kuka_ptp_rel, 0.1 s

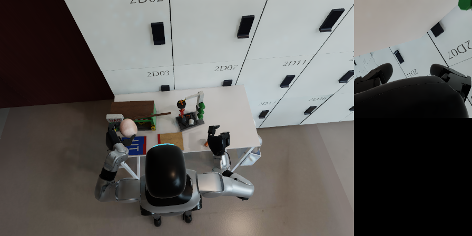R joints 4 -54 49 -7 -83 72 -32, 275 -259 129, 76 -53 -39, 65 57 50, 58, tips -18 50 129, -20 117 126, -50 44 58. L joints -6 43 2 -39 -59 67 66, 304 199 174, 70 -57 -43, 66 75 8, 81, tips 17 36 124, 17 128 132, 46 41 54. Camera -126 -34 1085, 46 -1 -89, -7 -100 -2

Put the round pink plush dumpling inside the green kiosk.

R: GRIP(62.6)
L: PTP_REL {A1 2.81, A2 -2.20, A3 -2.04, A4 1.17, A5 4.14, A6 -4.89, A7 0.18}
L: GRIP(37.6)
